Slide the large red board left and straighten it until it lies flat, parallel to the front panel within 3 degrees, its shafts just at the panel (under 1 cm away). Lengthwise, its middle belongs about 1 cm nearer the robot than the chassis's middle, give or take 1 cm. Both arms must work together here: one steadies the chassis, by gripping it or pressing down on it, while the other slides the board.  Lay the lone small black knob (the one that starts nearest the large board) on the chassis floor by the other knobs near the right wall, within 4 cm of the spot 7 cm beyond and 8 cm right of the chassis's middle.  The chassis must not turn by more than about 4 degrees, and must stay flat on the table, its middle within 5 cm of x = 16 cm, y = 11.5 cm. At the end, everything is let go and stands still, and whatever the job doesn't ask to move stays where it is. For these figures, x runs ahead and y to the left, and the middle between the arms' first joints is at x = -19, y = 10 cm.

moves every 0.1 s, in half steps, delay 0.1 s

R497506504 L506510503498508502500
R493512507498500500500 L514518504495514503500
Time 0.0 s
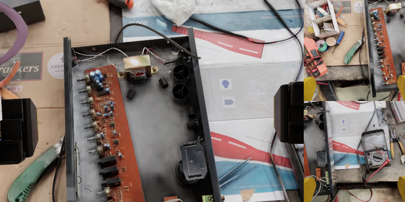C564 R557624304499587549600501501095 L454624299500588547600498504094

R484532516494500499493 L531546510489536509495
R474546525492498499493 L548566517484554514495
R462570539488498500488 L563590523479576521492
R459584549488500500492 L571602530478588525494
R454592558486502498487 L574610532478596525491
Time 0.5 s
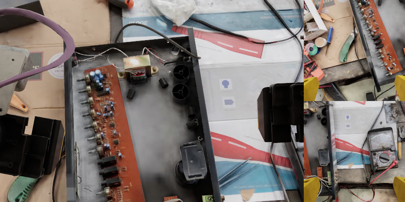C564 R549636309496591541600502506079 L465640301508595530593503464083

R451594562488504498491 L574610534478600525494
R451594566488504498486 L572608534480600526492
R451596566490504499491 L572608532480602526495
R451596566490504499486 L571610530478602525492
R449596564488502498491 L567612527476602525494
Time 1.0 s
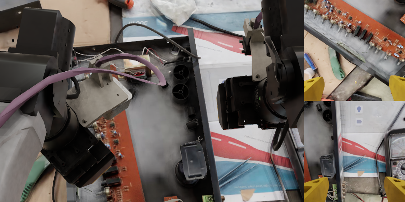C564 R539655319496595531600502508060 L479660306507599509558504419072

R449594562488502498487 L550610519481582520495
R449594560488502498492 L535600513488562514500
R456576553492502499490 L517592506495538509500
R461558549496502497494 L511592506499522504500
R474530541500502498495 L507582505500512502500
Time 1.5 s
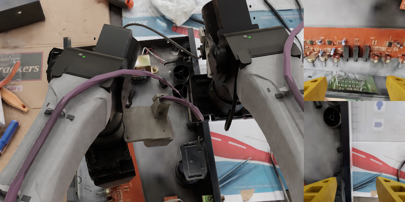C564 R530675328496598519600502510042 L486680309499600499525499403068

R481514534 L505566505500506500500
R491502521 L507538509
R496496512 L505520505
R497494508 L504510499
R497494506 L503510492
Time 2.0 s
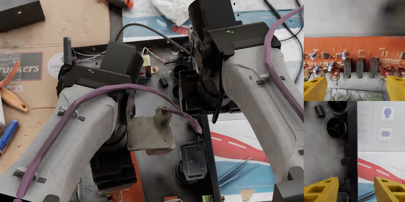C564 R528678332496598520600502509041 L487687311499600501523502403068

R497496506 L502510488494504501500
R497496506 L502510488494504501500
R497498504 L502510488494504501500
L501508490
R503502496 L501504492
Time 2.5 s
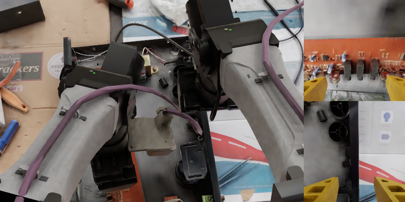C564 R527677333497598521600502509041 L487689311499600500522500402068

R503502496 L499500494
L499500494
L499500496
hold
hold
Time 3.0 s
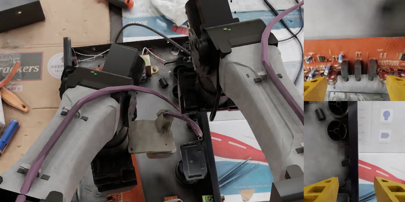C564 R527677332497598520600501509041 L487689310498600499521499402068

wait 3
R496516499 L502502498
R494532499 L503506496
R494544499 L503512496
R497552495 L502514500
R497548495 L503512506
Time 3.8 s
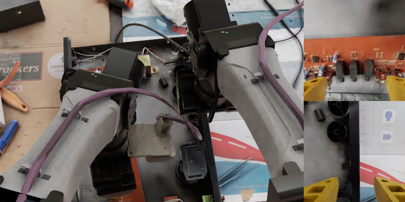C564 R527681332497598520600501509041 L486690308498600497521497402068

R498536498 L505516509
R498526500 L505520509
R498520498 L505518509
R499516496500500500493 L505518509
R499516494498500500493 L505518511
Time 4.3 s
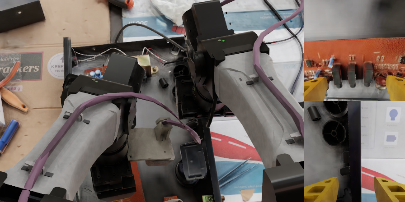C564 R527684333497598521600501508038 L486693308498600497521498402068

R499516492498500500485 L505518509
R499516492498500500488 L505518509
R499512492498500500478 L505512509
R499506496498500500484 L505508509
R500502500500500500493 L505506509
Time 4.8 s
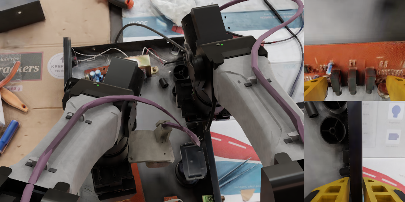C564 R527686332498598520600501509011 L487695308498600497521498402068

L505506509
L503504506
L503504506
R498502500500500502504 L503504505
L503502505
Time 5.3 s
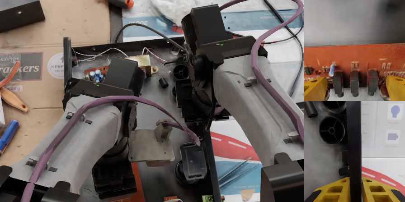C564 R527686332498598520600501509011 L487696309498600499521499402068

L502502502
hold
hold
L502502500500498500475
L500500500500498500475
L500500500500498500487
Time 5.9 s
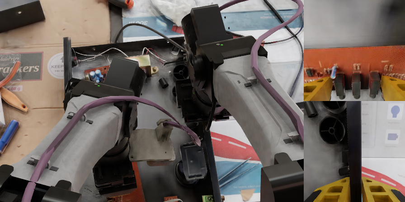C564 R527686332498598520600501509011 L487696309499600499521499402049

L500498500500498500494
L500498500500498500494
L500498500500498500494
L496498499500500500504
L492500499
L484500498500506500500
L478500495500510500500
L473500494500514500500
L465500491500516500500
L459500490500518502500
L457500490499520504500
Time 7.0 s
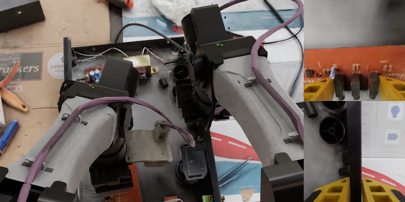C564 R527686332498598520600501509011 L485696309502600500517499401049

L459500488499518506500
L461500489499516508500
L467500489499512508500
L469498490497510508500
L473498490497508510500
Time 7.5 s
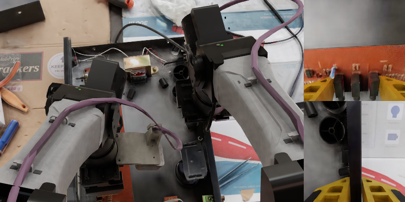C564 R527686332498598520600501509011 L483696309503600500513500401049

L473498490497508510500
L475498491497506510500
L475498491499506510500
L477498491497506508500
L481498491497502508500
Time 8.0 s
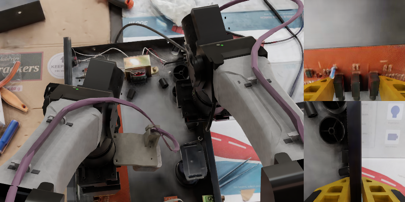C564 R527686332498598520600501509011 L482696309502600500510500400049

L485498492497500506500
L491498491
L495498493
L497498494
L501498496
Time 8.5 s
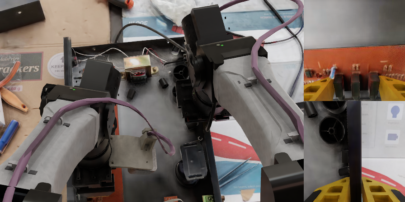C564 R527686332498598520600501509011 L480696308499600499508499400049

L503498496
L505498497
L505498497
L503500496
L503498496
L505498497
L505500497
L502500498
hold
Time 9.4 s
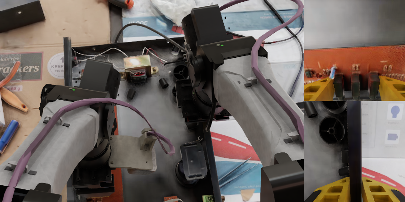C564 R527686332498598520600501509011 L480696308499600499509499400049

hold
R500500500500502500519 L500500498500500500518
R500500500500502500519 L500500498500500500518
R502498498500500498513 L502498502502502500512
R506490501 L504498515506504499500
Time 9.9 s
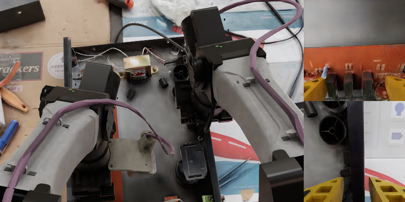C564 R526688332496598519600503507029 L480696306499600496511496401066

R506486503503496496500 L502498514506504499500
R506486501 L502498514506504499500
R504474501 L502484514506504499500
R504464503 L502472512506504499500
R499436506503498496505 L502438512506504499500
R494410513506498499505 L504408515506504499500
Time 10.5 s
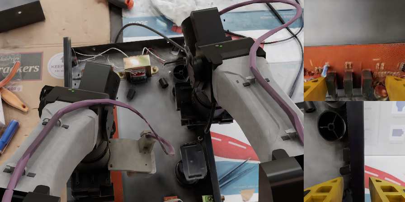C564 R526686331496598517600503507031 L479694306498600496511497401066

R463418531506518499500 L498372514504504499500
R436438540504538499500 L491352507
R409470548500558498500 L453364490
R400508549492570497500 L419386473496504497500
R418536535489568494500 L391418459492506499500
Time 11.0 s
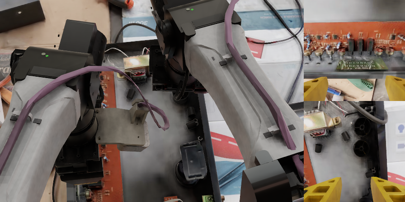C564 R510674342498597523599504490033 L472669309498600502513502401066

R436542526491560493500 L382436460492510499500
R452546512495544493500 L411454474496514497500
R458550508497528494500 L439464486500516498500
R469546506499518494500 L478476497503516496500
R479538507501512494500 L499482506505516497500
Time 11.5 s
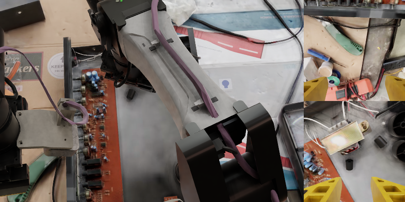C564 R496684345504598518595502468033 L453662302498600496515496401066

R491520509503508494500 L507486511506512497500
R498506512505506497500 L506486513506510497500
R502500512505504497500 L506486515508508497500
R502502512505504497500 L506486515508506497500
R504502513505504497500 L506488515506504497500
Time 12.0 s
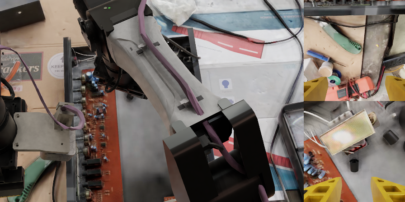C564 R495687345505598517594501466033 L453661302498600496511496401066

R504502513505504497500 L507492511505502497500
R503502508 L505498507
R503502506 L506502503
L504504501
hold
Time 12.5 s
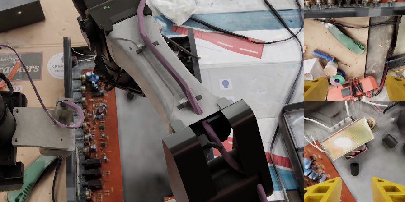C564 R495687346507598519593501464033 L454659303499600499510499400066

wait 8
R497510495
R495522495500498500500
R493534493
R493544489498496500500
R493544489
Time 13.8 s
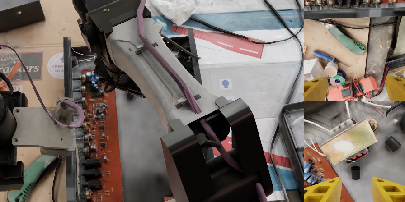C564 R495690346507598519594501465033 L454659303499600499510499400066

R493542493
R493538495
R495538495
R495532493
R497524492
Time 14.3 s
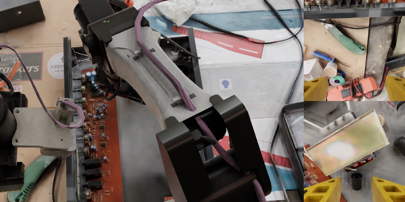C564 R495695346506598520594501465033 L454660303499600499510499400066

R497518490
R497514490
R500514488
R500514488
R500512488
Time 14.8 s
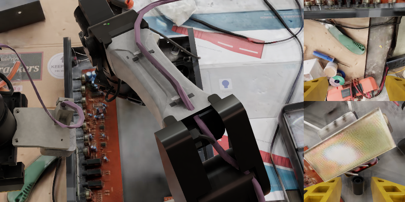C564 R495696346506598520594501465033 L454660303499600499510499400066

R499506494
R498502498
hold
hold
R498502498498498500474
R498500498500498500474
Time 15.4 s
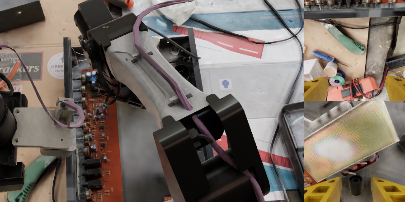C564 R495697345507598519594500465021 L454660303499600499510499400066

R498500500500500500487
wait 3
R498486500
R498472500
R509460493500490498490
R521448491501482496490
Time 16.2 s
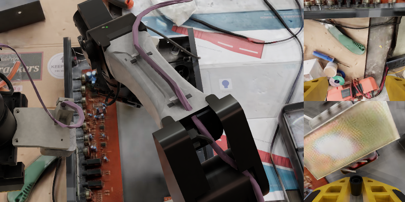C564 R494697345507598519594499467013 L454660303499600498510498400066

R552450477499460492490
R578448464500442488504
R590448464502430488500
R590450478507424491490
R563466497511440495490
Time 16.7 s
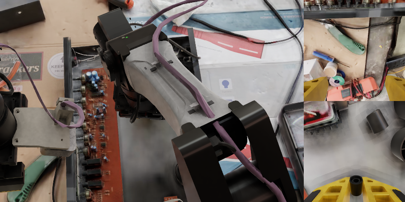C564 R508695335510599513600490498013 L454660303499600498510498400066

R538480505512456498504
R514494516512472500500
R503500519512484502490
R501488520512492504490
R501486520512498504504
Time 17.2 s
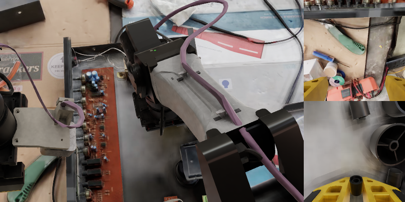C564 R513697333509598515598488518013 L454660303499600498510498400066

R502486518512500504500
R502486518512500504490
R502486518510502503490
R502486518510502503504
R500486518510502503490
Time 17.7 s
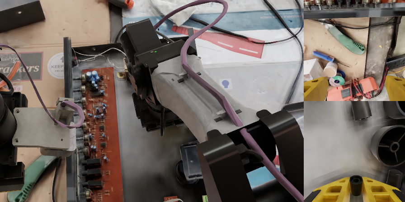C564 R512697334508598518598489518013 L454660303499600498510498400066

R503486510506502503500
R504488503502502500504
R506488501
R504488499500502500490
R504488499
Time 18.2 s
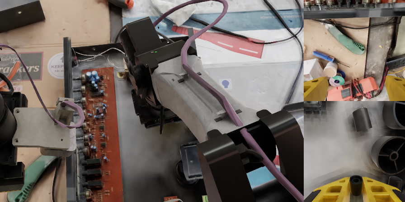C564 R512697336507598520598489518013 L454660303499600498510498400066

R502488500502500500504
R502490500
R500496500500500500490
hold
R500504498498500500504
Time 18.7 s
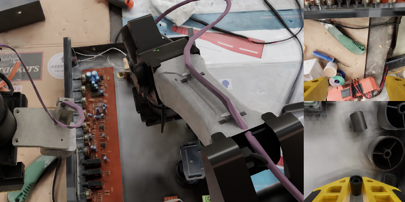C564 R512695336507598520598490517013 L454660303499600498510498400066

hold
R500504502500500500490
hold
R500504502500500500504
hold
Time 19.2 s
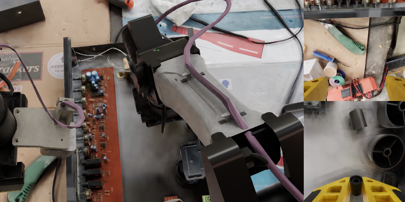C564 R512695335507598520598490517013 L454660303499600498510498400066

R500502500500500500490
hold
R500508500500500500504
R500512500
R500512500500500500490
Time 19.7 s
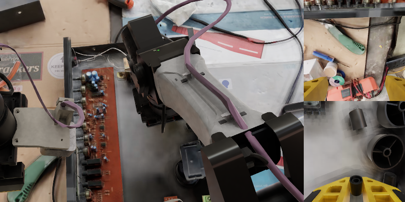C564 R512695336507598520598490517013 L454660303499600498510498400066

R500514500
R500514498498500500514
R501514496498500500510
R503514496498500498508
R503514496
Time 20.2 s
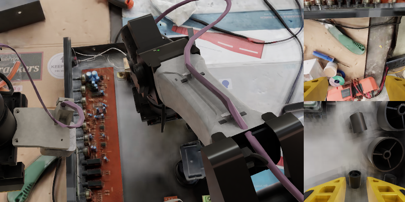C564 R512695336506597521598490517023 L454660303499600498510498400066

R503514494
R503512496
R501498496
R500482498
R500452500
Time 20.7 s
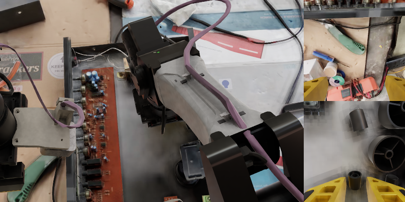C564 R512696335507598520598489517023 L454660303499600498510498400066

R500422502
R501380504
R506350503
R534344489
R562350476
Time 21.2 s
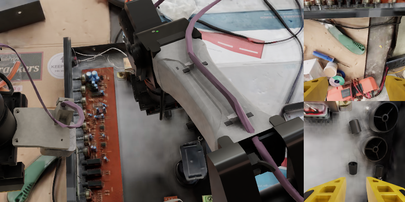C564 R512680338507598521598490517023 L454660303499600498510498400066

R592382460
R605408456
R582434461
R555454465498492502500
R522472475497492504500
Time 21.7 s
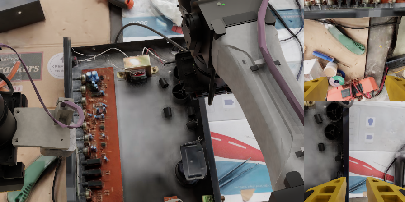C564 R532665333509597520598488514023 L454660303499600498510498400066

R500480482497492504500
R494480485499494504500
R492480487501494504500
R493480489501496504500
R493480491501496504500
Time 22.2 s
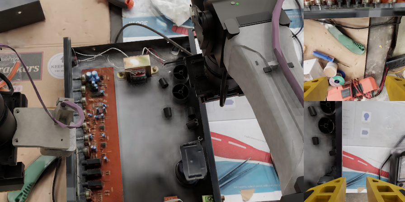C564 R532665332508598519598488516023 L454660303499600498510498400066

R495480491
R497482495
R498488498
R498494502
R497498504
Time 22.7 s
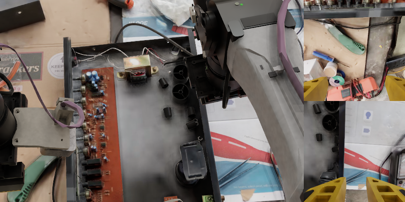C564 R532663330507598519598490517023 L454660303499600498510498400066

R499498504
R499498504
R499498504
R499498504
R499498504
R499500504
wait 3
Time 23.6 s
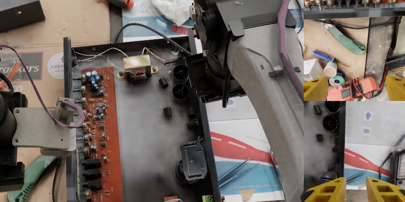C564 R532662331507598520598490517023 L454660303499600498510498400066

hold
hold
hold
hold
hold
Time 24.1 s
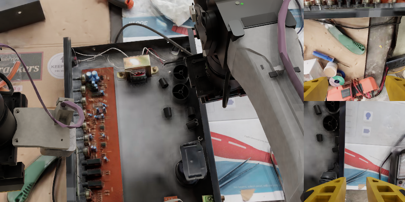C564 R532662331507598520598490517023 L454660303499600498510498400066

hold
hold
hold
hold
hold
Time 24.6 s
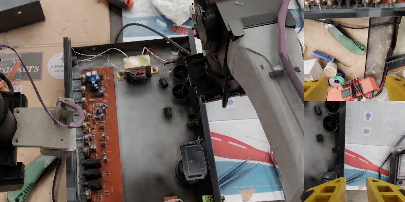C564 R532662331507598520598490517023 L454660303499600498510498400066

done
